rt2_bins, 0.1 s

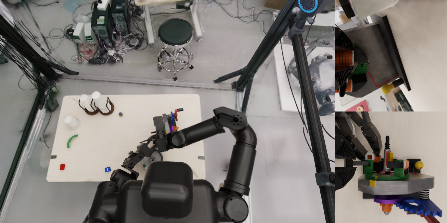R 331 32 153, 26 4 -96, 18 -98 1, 12. L 365 61 71, 69 -68 -26, 70 54 46, 24. Camera 48 -5 1288, 38 0 -93, 0 -100 -1

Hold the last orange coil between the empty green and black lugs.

0 128 128 128 128 128 128 255 128 126 128 128 128 128 255
